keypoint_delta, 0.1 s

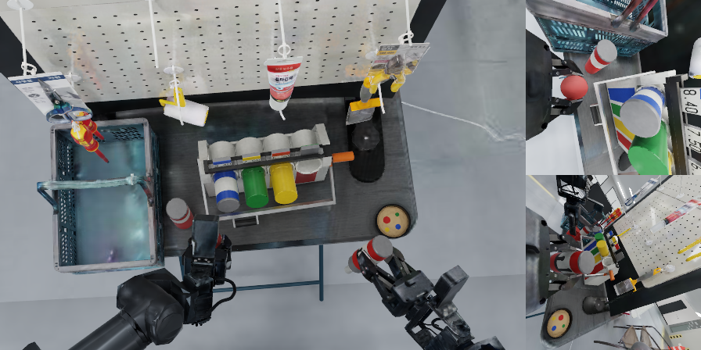R 207 1403 168, -58 25 78, 77 49 42, 44. L -110 1507 206, 4 81 58, 100 1 -9, 44. Camera 1603, 0 97 22, 100 0 0

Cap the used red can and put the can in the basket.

R500500500533521518466478482 L492497481467486518555485515
